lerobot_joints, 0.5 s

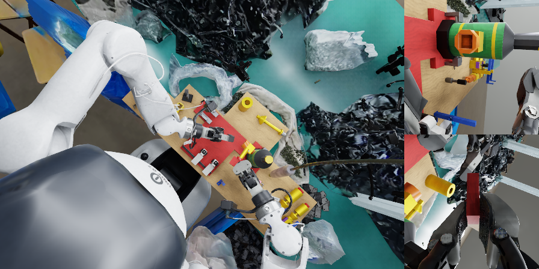R joints -119 -20 110 -132 -141 -14 -43, 298 -151 276, 27 84 -47, -1 49 87, 11. L joints 173 80 -120 -107 -68 -41 49, 353 -64 163, 53 -80 -27, 3 -30 95, 99. Camera 241 -31 985, 6 6 -100, 69 -73 0
{"right_j1.pos": -119.1, "right_j2.pos": -20.2, "right_j3.pos": 110.5, "right_j4.pos": -132.1, "right_j5.pos": -141.0, "right_j6.pos": -14.0, "right_j7.pos": -42.9, "right_grip.pos": 9, "left_j1.pos": 173.2, "left_j2.pos": 80.0, "left_j3.pos": -119.6, "left_j4.pos": -107.2, "left_j5.pos": -68.4, "left_j6.pos": -41.2, "left_j7.pos": 49.3, "left_grip.pos": 82}

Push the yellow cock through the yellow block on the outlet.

{"right_j1.pos": -112.4, "right_j2.pos": 13.2, "right_j3.pos": 106.0, "right_j4.pos": -134.1, "right_j5.pos": -123.2, "right_j6.pos": -22.9, "right_j7.pos": -29.5, "right_grip.pos": 0, "left_j1.pos": 173.1, "left_j2.pos": 82.2, "left_j3.pos": -118.3, "left_j4.pos": -106.8, "left_j5.pos": -69.4, "left_j6.pos": -43.0, "left_j7.pos": 50.9, "left_grip.pos": 83}
